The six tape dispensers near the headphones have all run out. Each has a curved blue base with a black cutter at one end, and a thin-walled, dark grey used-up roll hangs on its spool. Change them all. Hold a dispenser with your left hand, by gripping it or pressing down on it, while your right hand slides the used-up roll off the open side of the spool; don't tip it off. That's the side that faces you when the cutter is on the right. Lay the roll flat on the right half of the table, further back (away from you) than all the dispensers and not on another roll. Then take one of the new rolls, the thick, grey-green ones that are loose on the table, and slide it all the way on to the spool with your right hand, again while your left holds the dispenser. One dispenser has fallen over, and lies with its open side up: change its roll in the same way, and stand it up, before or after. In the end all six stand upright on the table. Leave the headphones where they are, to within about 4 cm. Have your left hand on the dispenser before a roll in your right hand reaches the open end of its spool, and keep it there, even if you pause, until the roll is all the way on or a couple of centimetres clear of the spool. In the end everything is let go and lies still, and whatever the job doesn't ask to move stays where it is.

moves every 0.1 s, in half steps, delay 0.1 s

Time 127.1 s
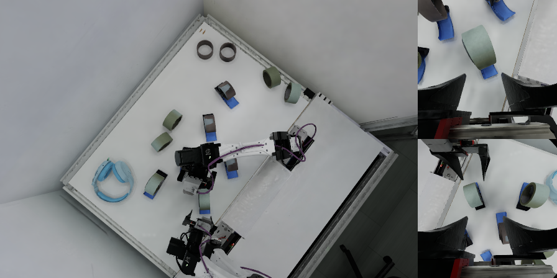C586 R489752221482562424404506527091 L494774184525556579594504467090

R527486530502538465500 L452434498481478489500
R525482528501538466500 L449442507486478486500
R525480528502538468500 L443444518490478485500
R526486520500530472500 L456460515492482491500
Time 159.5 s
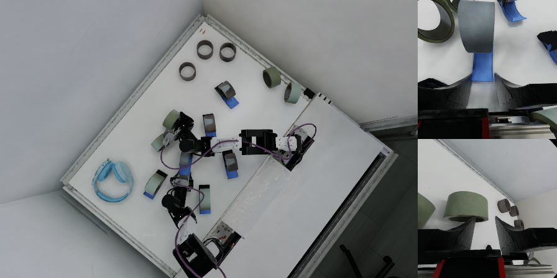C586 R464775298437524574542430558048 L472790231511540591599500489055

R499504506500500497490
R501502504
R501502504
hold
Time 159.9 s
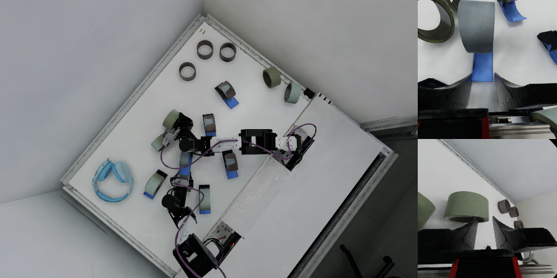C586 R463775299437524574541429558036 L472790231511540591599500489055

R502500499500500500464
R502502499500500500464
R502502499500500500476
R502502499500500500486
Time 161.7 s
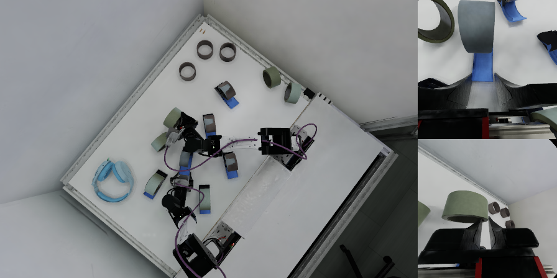C586 R470754296434521572544432559014 L472790231511540591599500489055

R563460426486480514490
R563460426486480514490
R565454427484480515490
R565450427483480517490
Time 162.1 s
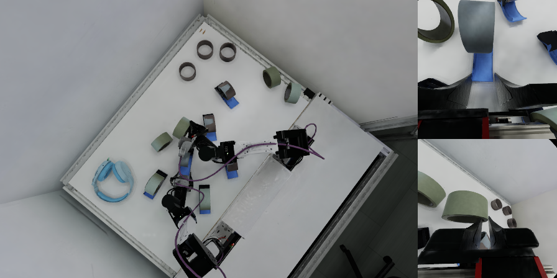C586 R480752285427523564538436567014 L472790231511540591599500489055

R567452430483480517490
R570456433483480514490
R571460435483480511490
R572464436485480510490
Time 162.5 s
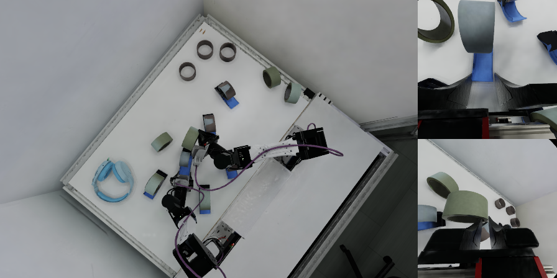C586 R490746275420523555534442574014 L472790231511540591599500489055

R564486430485478507490
R556510426485476504490
R546526429486478501490
R527550442487484497490
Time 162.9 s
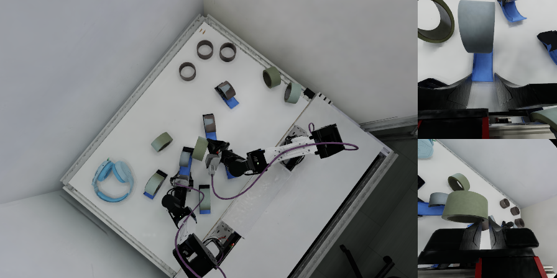C586 R499745265414525544526447581014 L472790231511540591599500489055

R509560454490488498490
R500542472492494499490
R492554471492496499490
R489556468493496501490
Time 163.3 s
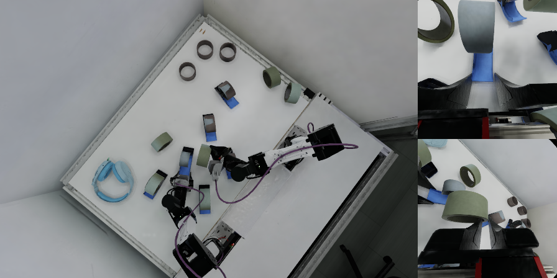C586 R501755259413531538517447583014 L472790231511540591599500489055

R489540470491496505490
R486542473492496506490
R481530477493496511490
R477522475491496515490
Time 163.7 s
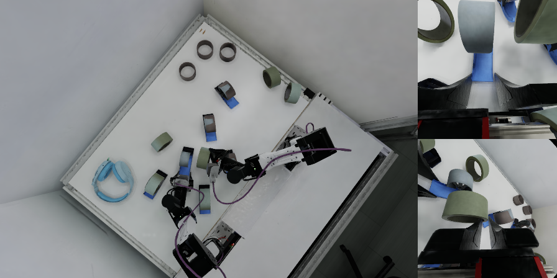C586 R500764256414534537514446583014 L472790231511540591599500489055

R480522475493496513490
R482512478493496513490
R482502484493498513490
R483498488494498512490
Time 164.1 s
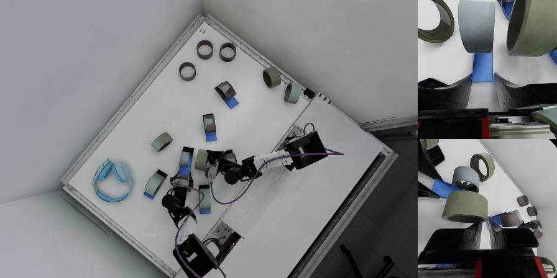C586 R498770254413534535513447584014 L472790231511540591599500489055

R482498491494498512490
R482498494496498511490
R481496495496500511490
R482494494496500511490
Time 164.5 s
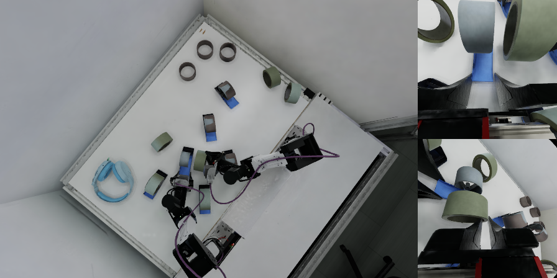C586 R496773253412533534513448584014 L472790231511540591599500489055

R483488495496500511490
R486480496496500511490
R486476496496500511490
R487474497496500511490
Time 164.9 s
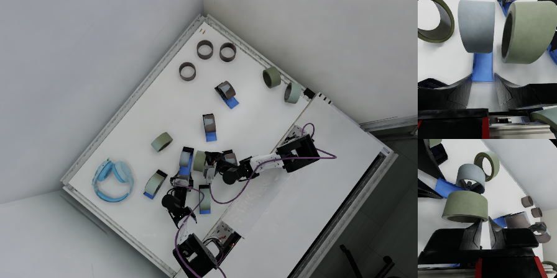C586 R496775253412533534513448584014 L472790231511540591599500489055

R487476497496500511490
R487476497496500511490
R489478499498500510490
R492482499498500507490
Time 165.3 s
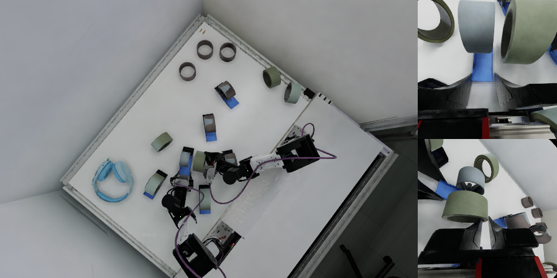C586 R495774252411532534514449585014 L472790231511540591599499489055

R494486499
R496490498
R499490498
R499492498
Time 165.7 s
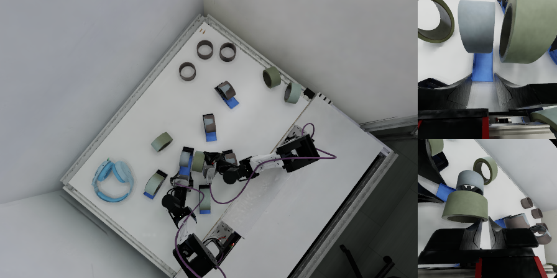C586 R494773252411530533515449585014 L472790231511540591599499489055

R500494500
R500494500
R500494500
R500496500
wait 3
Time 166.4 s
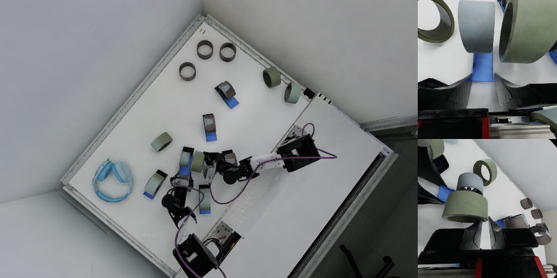C586 R494772252410530533515450585014 L472790231511540591599499489055

hold
R491496502500496500490
R483488504500492500490
R484488503500492500490
R489492499
R496498495
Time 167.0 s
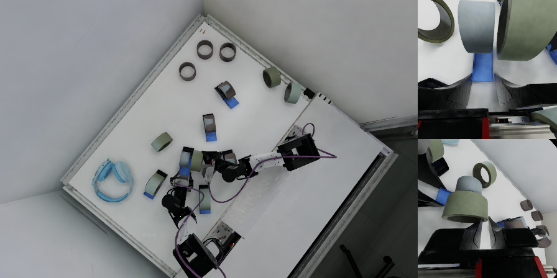C586 R492770253410529532514450586014 L472790231511540591599499489055

R501504494
R502504496
R500504497
R494504499
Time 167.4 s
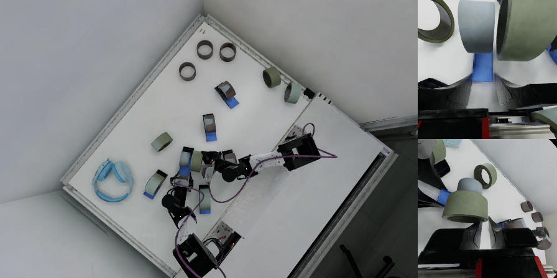C586 R492770253409529530512450586014 L472790231511540591599499489055

R489504499
R486504501
R484508505
R485518507
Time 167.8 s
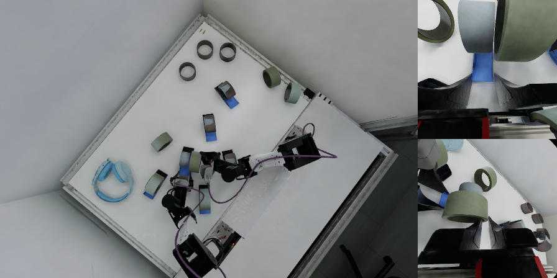C586 R490768252409528529513451586014 L472790231511540591599499489055

R485522507502502493490
R488522507502502493490
R489522506
R494522505
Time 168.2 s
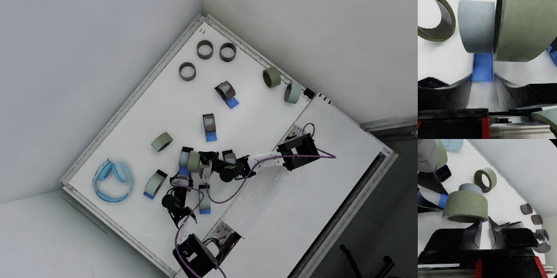C586 R489768252409529529512450586014 L472790231509540591600498490055

R494520505
R494520505
R494522505
R494520505
R497512503
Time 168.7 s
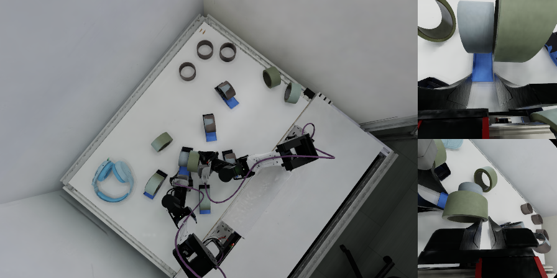C586 R488770253409530530512449586014 L472790231509540591600499490054

hold
R503496495
R503496495
R502496496
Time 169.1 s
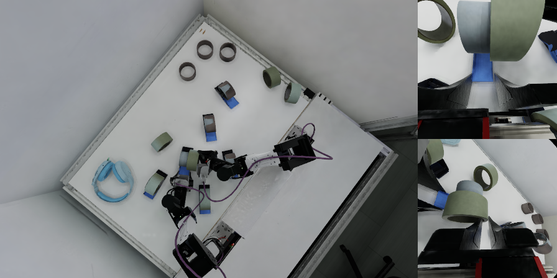C586 R487771254410531531511449585014 L472790232510540591599501489054

R503496497
R503496500
R503496500
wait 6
R490500503
R477502503
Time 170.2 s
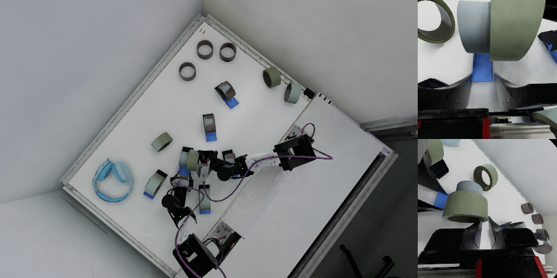C586 R487771254410531531512449585014 L472790231510540591599500489054

R463504505
R452506501
R457510504
R471514503
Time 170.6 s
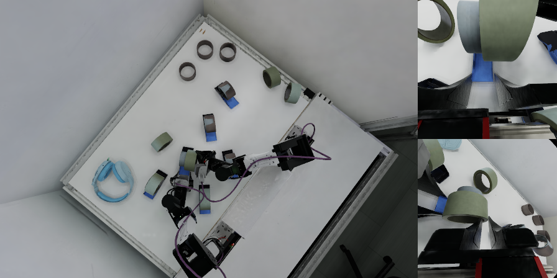C586 R484770254409529530513450586014 L472790231510540591599500489054

R484514503
R486512501
R486512501
R486512501
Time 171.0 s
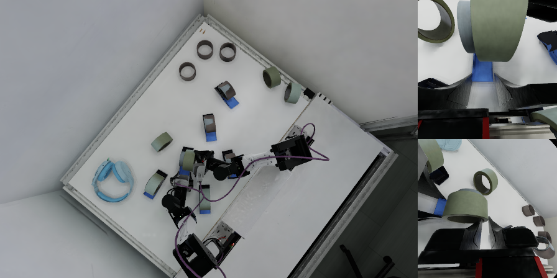C586 R483770254409529530513451586014 L472790231510540591599500489054

R488512502502498499522
R494510502502500499522
R498506501503500500521
R500504500
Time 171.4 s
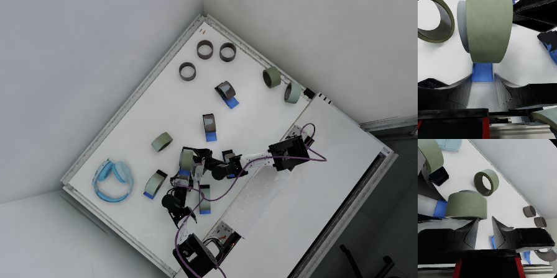C586 R481771254409529530513451586034 L472790231510540591599500489054

R504508502
R504508502
R504506502
R526484497500500503500
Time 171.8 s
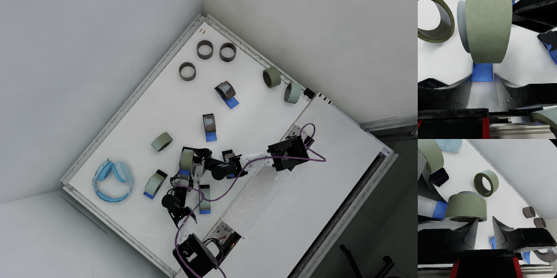C586 R481771254409529530512450586035 L472790231510540591599500489054

R546462493499500508500
R547486495500500503500
R536506497499502498500
R512490477
R505478462500502500500
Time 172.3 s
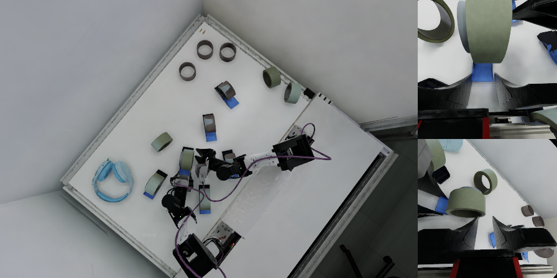C586 R485769253409528529512450586035 L472790231510540591599500489054

R503476449499502498500
R498478447497502497500
R502490465498506494500
R509504485501508492473
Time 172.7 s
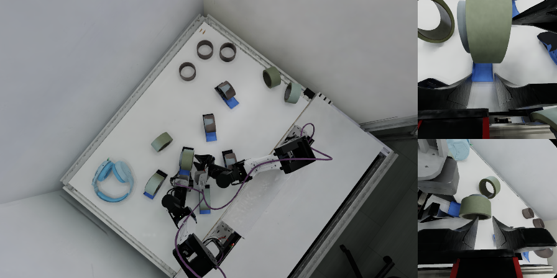C586 R483765245408526527511451586035 L472790231510540591599500489054

R513514497502506490473
R515520503502506490481
R513518503502504493500
R511514501501504494500
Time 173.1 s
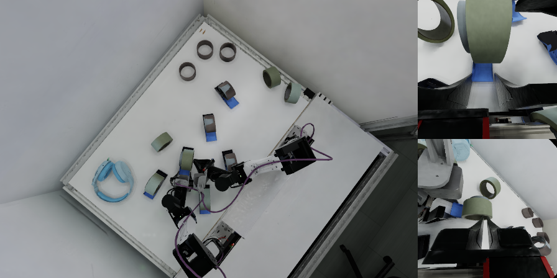C586 R483764244408527529512450586008 L472790231510540591599500489054

R511512501501504494500
R510512500
R500508500
R490504503
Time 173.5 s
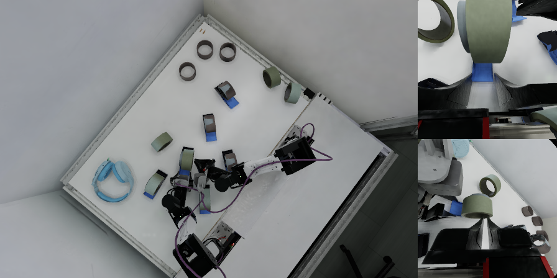C586 R484766244409529530512450585008 L472790231510540591599500489054

R487500503
R483496504
R481494505
R481494505
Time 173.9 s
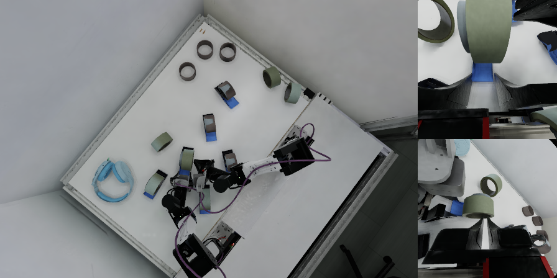C586 R483767244410530530512449585008 L472790231510540591599500489054

R478496508
R478498510
R478498508
R482496507
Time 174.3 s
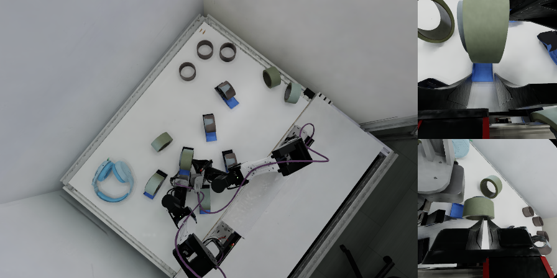C586 R481766244410530531513449585008 L472790231510540591599500489054

R488496504
R490496503
R490496503
R490496503
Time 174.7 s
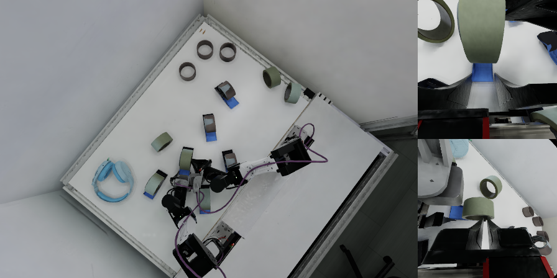C586 R480767244410530532513449585008 L472790231510540591599499489054

R491496502
R493496501
R496498498
hold
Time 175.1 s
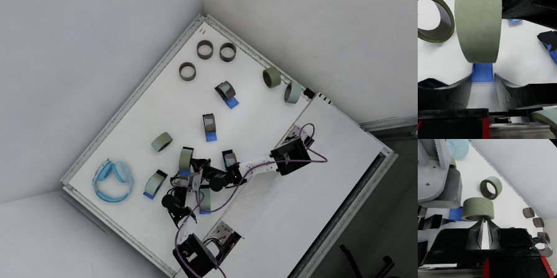C586 R479766245410530531512450586008 L472790231510540591599499489054

hold
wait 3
R516472497498500507500
R533446494498500510500
R544432490497500513500
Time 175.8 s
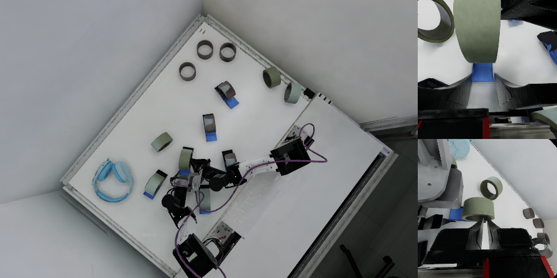C586 R479766245410530530512450586008 L472790231510540591599499489054

R550430501492498506540 L496474485503500500518
R546444506489494496540 L493446469507500502518
R544474516489492486540 L493430462508500504516
R547494536482490471540 L483406463514504504512
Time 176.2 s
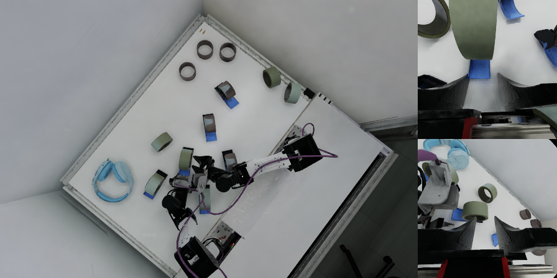C586 R483755244407526527512453588048 L474790228511542590599496489070

R550502562477488462540 L478400466514506504510
R546508553481492467526 L484426477511508501508
R541502547479492468505 L488418504510508502500
R537500529479488471500 L490404529508510504500
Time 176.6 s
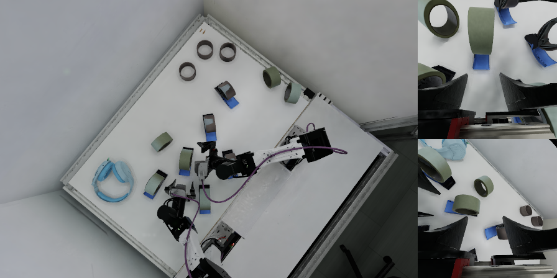C586 R487753254411539523506459591091 L473780221512541590599493490081

R536500535476488468500 L488384543508508507500
R534496532481492477500 L485394538512506508500
R534492532480492478500 L496400542510506510500
R536494525477490478500 L501412543506504508500
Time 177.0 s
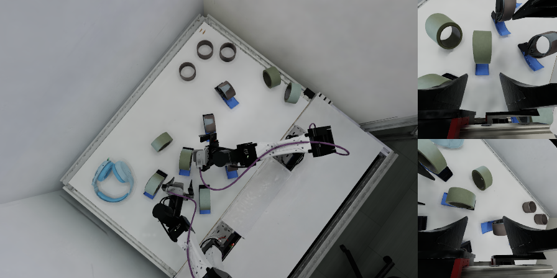C586 R490753262416551517499467594091 L472769225515541590599492487081

R538494534474490475500 L504398556506502511500
R534490529479494481500 L492402550509498514500
R532498518482492481500 L501418556506498513500
R532508505484490480500 L515440563502498512500
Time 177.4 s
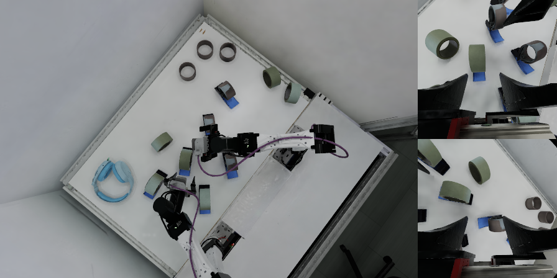C586 R492753269421561511495476597091 L476761231520543588598492482081

R529514505484492480500 L524450571499500511500
R527516514484494480500 L533454576502500512500
R524522517485494479500 L532458574504498512500
R524528514485492476500 L538456575507498512500
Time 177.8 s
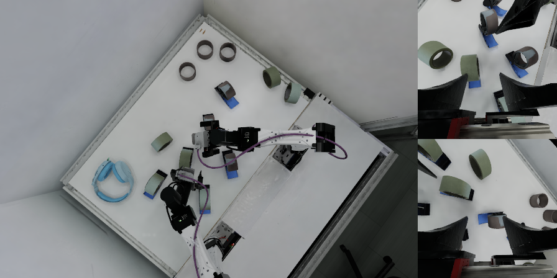C586 R495753272425566505491483598091 L484758238524549584597492477081

R521526506489492480500 L519454562512496511500
R527520514485492479500 L519452567514494511500
R533512525481492477500 L522452572516494510500
R534506539477492475500 L537450583516496510500
